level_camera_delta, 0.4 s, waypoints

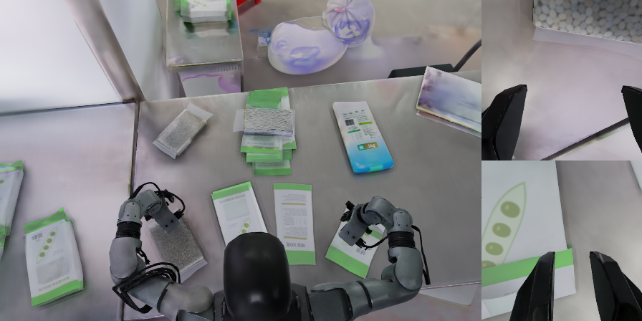R 304 938 267, -19 98 9, -74 -20 65, 23. L -272 937 318, -5 97 23, -77 11 -63, 65. Camera 1001, -2 89 46, 100 2 0

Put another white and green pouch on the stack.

R500503505502491492499 L489500502501506503501
